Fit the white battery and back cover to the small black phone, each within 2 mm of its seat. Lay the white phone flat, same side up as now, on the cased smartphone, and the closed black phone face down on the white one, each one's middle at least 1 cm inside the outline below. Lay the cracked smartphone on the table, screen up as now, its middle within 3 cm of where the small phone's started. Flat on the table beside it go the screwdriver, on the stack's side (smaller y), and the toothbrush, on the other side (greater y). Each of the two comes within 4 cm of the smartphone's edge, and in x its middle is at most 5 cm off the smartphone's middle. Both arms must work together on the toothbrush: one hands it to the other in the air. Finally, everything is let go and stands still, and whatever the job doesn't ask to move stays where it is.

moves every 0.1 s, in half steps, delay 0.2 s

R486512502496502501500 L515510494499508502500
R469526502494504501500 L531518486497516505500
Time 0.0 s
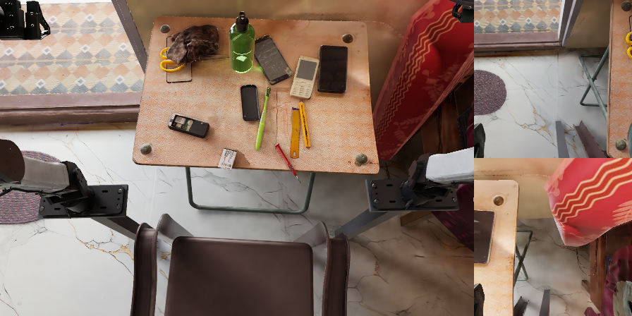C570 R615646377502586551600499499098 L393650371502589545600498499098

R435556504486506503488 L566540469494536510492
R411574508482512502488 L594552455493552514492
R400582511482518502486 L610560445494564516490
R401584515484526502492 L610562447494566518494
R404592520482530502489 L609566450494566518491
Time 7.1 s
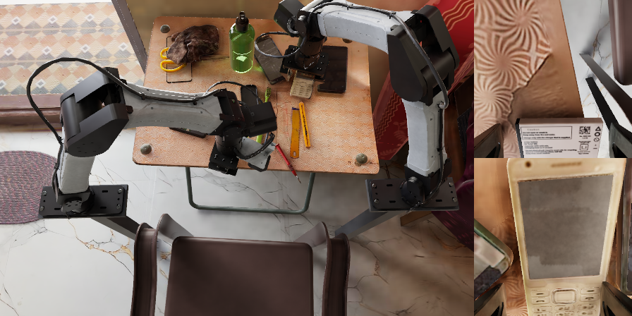C570 R540720384501600500596499472067 L493723329500600500471500404073

R512516497 L492514500
R511512495 L492512500
R511508495 L492510500
R512500497 L492506500
R512492497 L492500500
R514492497 L494498500
R515492500 L496496499
R515494500 L501496498
R516498500 L505496495
R516502500 L507496494
R516508500 L509496494
R516508500 L507496496
R516510500 L505496497
R516508500 L503496497
R518508499 L503496497
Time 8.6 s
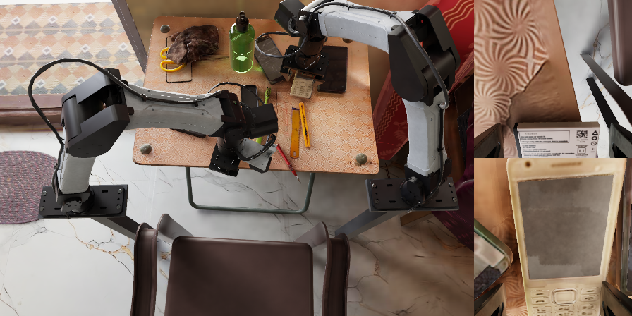C570 R540720384500600500596500472067 L493723328500600501470501405073

R518508498497502497495 L504496499
R518508498497502497495 L503496497
R516514498498500499494 L503496497
R516518498 L503496497
R514520497 L504496499
R514522497 L504496499
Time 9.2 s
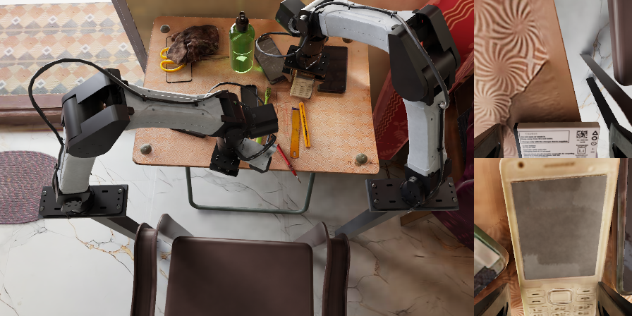C570 R541720384501600499596499472060 L493723328499600501470501405073

R514522497500500498495 L504496499498498500495
R514522497498500499495 L501496498498498500495
R512522497498500499492 L501496498498498500492
R510522498498500499492 L500496498498498500492
R508522500498500499492 L500496498498498500492
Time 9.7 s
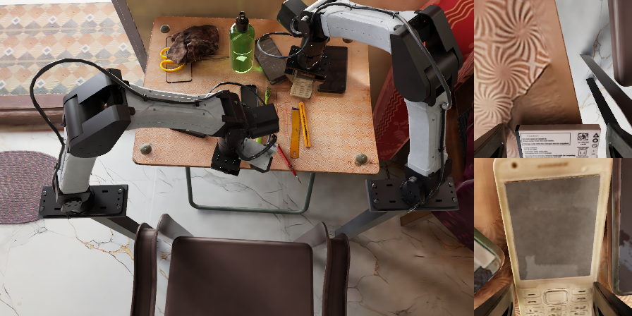C570 R542720384501600500596499472054 L494723328500600501470501404067

R508522498498500499492 L500496498498498500492
R510522498497500497492 L500496498498498500492
R512524497497500497492 L500496498498498500492
R514524497497500495492 L500496498500498500492
R510522498497500497492 L500498500500498500495
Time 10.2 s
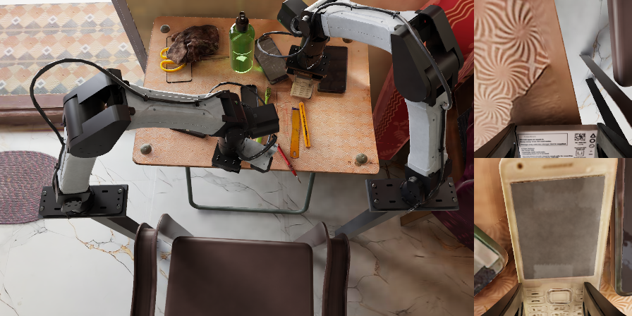C570 R542720384500600500596501472040 L494723328500600500471500404054

R508522498497500497492 L500498500500500500495
R508522498497500497492 L500498500500500500506
R508522498497500497492
R508522498497500497492
R507522496497500497492
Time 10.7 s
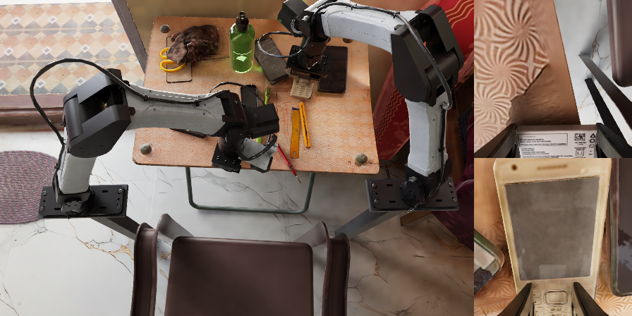C570 R542720384500600500596500472027 L494723328499600500471500404053

R507522496497500497492
R507522496497500497492
R507522496497500497493
R507522496497500497494
R507522496497500497495
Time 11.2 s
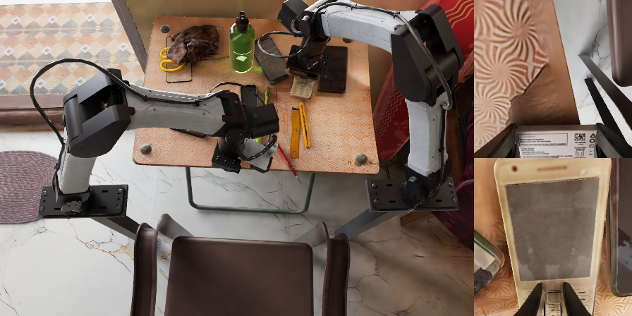C570 R542720384500600501596500472013 L494723328499600500471500404053

R507522496497500497495
R507524496495500497495
R507522496
R507522496
R507522496
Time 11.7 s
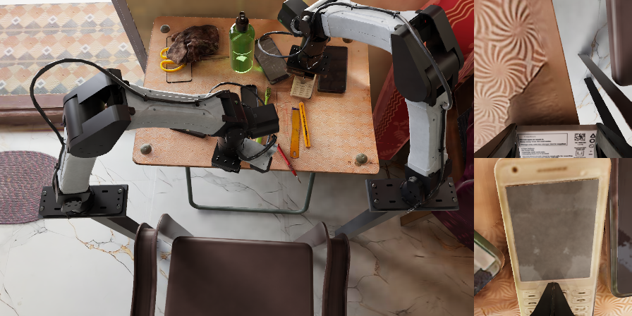C570 R542720384500600501596500472000 L494723328499600500471500404053

R507522496
R507514496495500497506 L502490501
R507506496 L502482500
R507486496 L500462500
R505466497 L498444500
R521452501498496499500 L490432502501494498500
R533442508500494500500 L485426506501488498500
R568450516500488502500 L468432519504468493500
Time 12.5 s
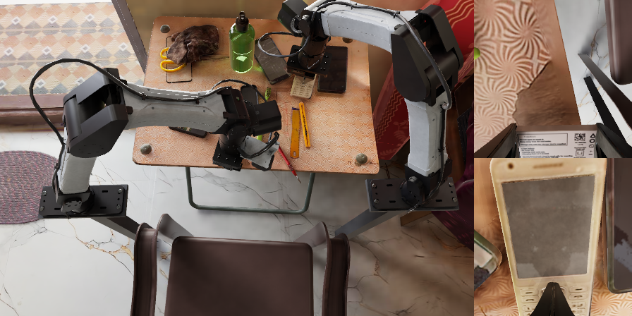C570 R543719383501600499596499472000 L495719328499600500471499404053

R593450524505482503500 L458438531506452490500
R599454524507478504500 L441456546509428487500
R592464522507476504500 L426472556512412489500
R551486522507478504500 L423482561514404488500
R520504524507482504500 L430484565516400483500
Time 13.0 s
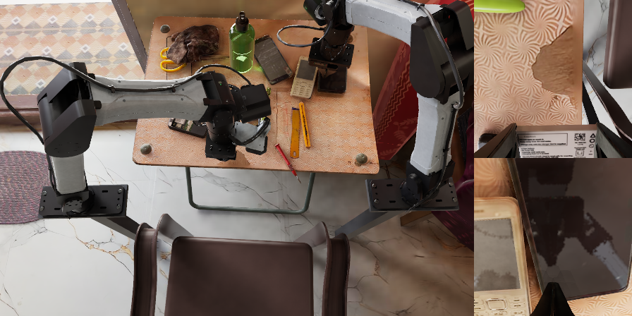C570 R558716387502600496597497475000 L488709332502600501495501400053

R497510521509486504500 L435482568518398481500
R492516518507490502500 L437482570520396481500
R495518512504494501500 L438482572520396481500
R497518505 L435484570520396481500
R499510502 L435488568520400482500
